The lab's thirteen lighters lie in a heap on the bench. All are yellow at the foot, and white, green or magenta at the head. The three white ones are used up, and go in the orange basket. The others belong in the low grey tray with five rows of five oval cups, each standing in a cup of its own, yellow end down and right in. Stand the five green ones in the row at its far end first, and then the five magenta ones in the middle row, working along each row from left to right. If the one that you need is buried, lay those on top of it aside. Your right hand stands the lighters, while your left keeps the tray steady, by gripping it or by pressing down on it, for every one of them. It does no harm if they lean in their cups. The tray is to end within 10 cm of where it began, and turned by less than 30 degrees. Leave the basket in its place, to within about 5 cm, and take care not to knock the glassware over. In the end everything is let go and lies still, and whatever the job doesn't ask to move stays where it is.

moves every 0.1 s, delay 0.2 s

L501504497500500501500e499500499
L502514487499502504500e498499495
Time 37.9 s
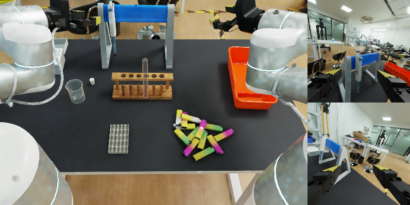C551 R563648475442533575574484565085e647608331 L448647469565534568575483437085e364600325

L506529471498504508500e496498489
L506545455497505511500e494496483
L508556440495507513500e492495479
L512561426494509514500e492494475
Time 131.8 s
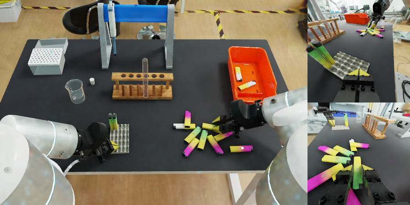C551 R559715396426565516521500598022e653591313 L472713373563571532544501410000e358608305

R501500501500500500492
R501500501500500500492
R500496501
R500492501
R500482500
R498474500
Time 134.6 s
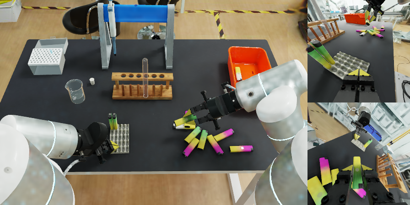C551 R529698391419559499460446574020e652598317 L472713373563571532544501410000e358608305

R454498494535468503490e490538518
R455499495536467503490e487539518
R458502496536468503490e485538518
R460503501536469502490e483537518
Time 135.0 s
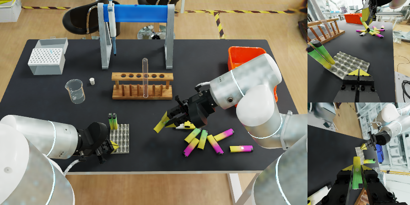C551 R510697386420559489440421514020e649613323 L472713373563571532544501410000e358608305

R463504502535470501490e482535518
R465503507535472502490e481533517
R468505510533473501490e480531516
R471506511531475500490e480529515
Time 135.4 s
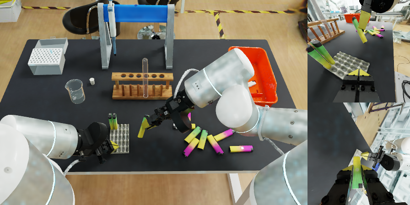C551 R494698384425564485451431447020e643628330 L472713373563571532544501410000e358608305

R473505516530477500490e480526514
R477505517527480499490e481523513
R480504517524482498490e482520512
R482503517521485498490e483516511
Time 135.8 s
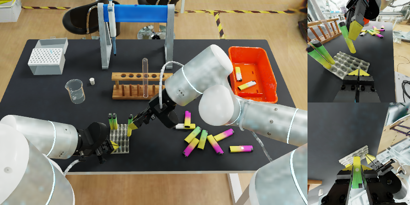C551 R483701387430571489479465409020e635639335 L472713373563571532544501410000e358608305

R485501517518487498490e485514510
R489502514514490498490e488511508
R492501513510493499490e491507506
R495501508506496499490e494504504
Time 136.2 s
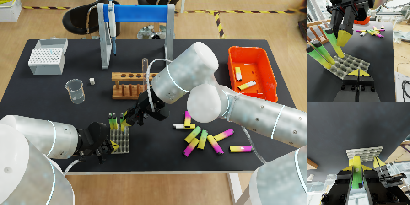C551 R477703393434575495499493400020e630646338 L472713373563571532544501410000e358608305

R498501505e497502502
R499500502
hold
hold
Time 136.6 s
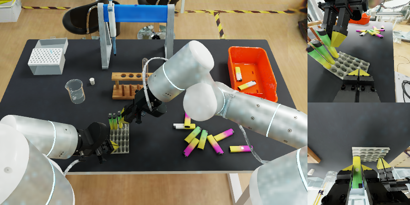C551 R475703395435576497504500400020e627648340 L472713373563571532544501410000e358608305

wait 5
R499501501
R498502501
R497503500
R496504499
R497503499
R499503499
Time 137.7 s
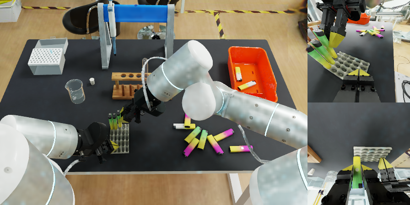C551 R474703396435576498504501400020e627648340 L472713373563571532544501410000e358608305

R500504499
R500504498
R500504498
R501503499
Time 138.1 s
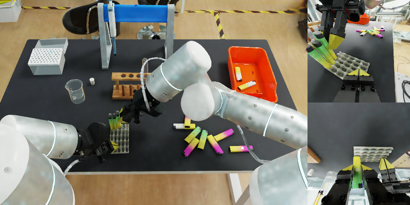C551 R474704396435576498504500400020e626649341 L472713373563571532544501410000e358608305

R501503499
R501504499
R501504499
R501505499
R501505499
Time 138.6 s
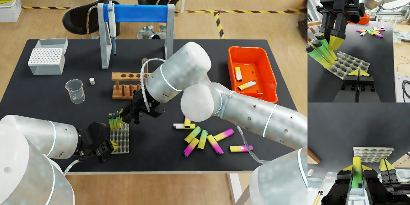C551 R474705396435576498504501400020e626649341 L472713373563571532544501410000e358608305

R501506498
R501507498
R500500500
R500500500500500500490
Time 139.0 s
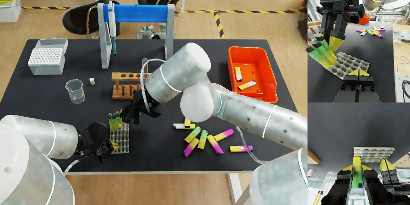C551 R473705396435576498504501400020e626649340 L472713373563571532544501410000e358608305

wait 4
R501500499
R500499499
R501499499
R501499498
R502499497
R502499497
R501499498
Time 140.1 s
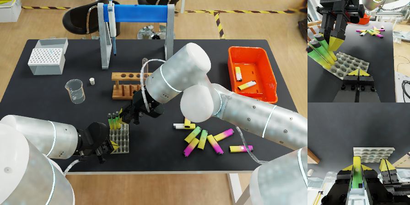C551 R473705396435576498504501400020e626649340 L472713373563571532544501410000e358608305

hold
R500500500
hold
R500501500
R500502500
R500503499
R500503500
R500503500
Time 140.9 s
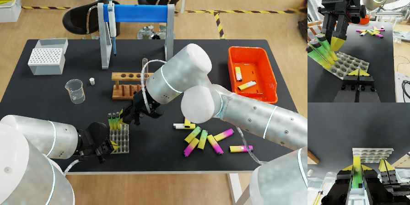C551 R474705395435576498504501400020e626649340 L472713373563571532544501410000e358608305

R500503500
R500504500
R500504500
R500503500
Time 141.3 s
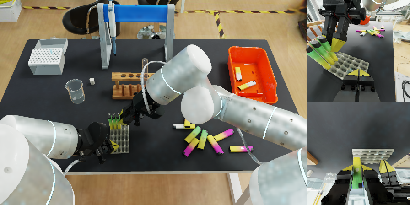C551 R474706395435576498504501400020e626650339 L472713373563571532544501410000e358608305

hold
hold
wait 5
R500501500500500500514
R500501500500500500510
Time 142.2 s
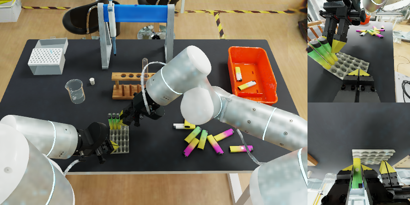C551 R474707395435576498504501400020e626650339 L472713373563571532544501410000e358608305

R500500500500500500506
hold
hold
hold
